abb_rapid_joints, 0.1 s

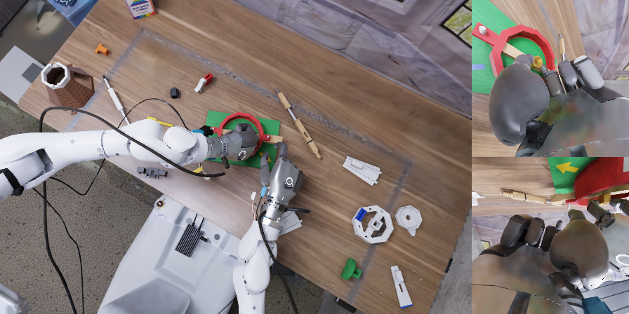R joints -68 -29 -24 -110 -41 -17 -16, 559 -122 103, 58 46 -67, -80 45 -39, 23, tips -35 -150 236, -34 -181 238, -13 -152 139, 9 -147 136, 26 -157 126. L joints 15 34 63 -102 98 -33 -25, 573 -12 69, 69 27 -67, 33 -94 -4, 22, tips -34 143 236, -34 174 236, -12 143 142, 9 141 144, 23 151 131. Camera 318 -134 956, 20 11 -97, 48 -88 0
T_ROB_R: MoveAbsJ [-67.5,-28.7,-24.0,-110.1,-41.4,-17.0,-16.5], vmax, fine, tool0;
T_ROB_R: g_MoveTo 22.8;
T_ROB_R: Set_thumb [-34.9,-150.4,235.8];
T_ROB_R: Set_index [-33.9,-181.4,237.6];
T_ROB_R: Set_middle [-13.5,-151.8,139.1];
T_ROB_R: Set_ring [8.7,-147.2,136.1];
T_ROB_R: Set_little [26.3,-157.0,125.7];
T_ROB_L: MoveAbsJ [15.1,33.7,63.3,-101.9,98.3,-33.0,-24.9], vmax, fine, tool0;
T_ROB_L: g_MoveTo 21.7;
T_ROB_L: Set_thumb [-34.2,143.3,236.3];
T_ROB_L: Set_index [-34.2,173.6,236.4];
T_ROB_L: Set_middle [-11.9,143.5,142.3];
T_ROB_L: Set_ring [9.2,141.4,143.8];
T_ROB_L: Set_little [23.3,151.0,131.4];

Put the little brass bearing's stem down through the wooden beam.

T_ROB_R: g_MoveTo 22.1;
T_ROB_R: Set_thumb [-34.9,-150.3,235.8];
T_ROB_R: Set_index [-33.9,-181.6,237.6];
T_ROB_L: MoveAbsJ [15.2,33.7,63.4,-101.6,98.5,-32.7,-24.7], vmax, fine, tool0;
T_ROB_L: g_MoveTo 0.0;
T_ROB_L: Set_index [-34.2,173.5,236.3];
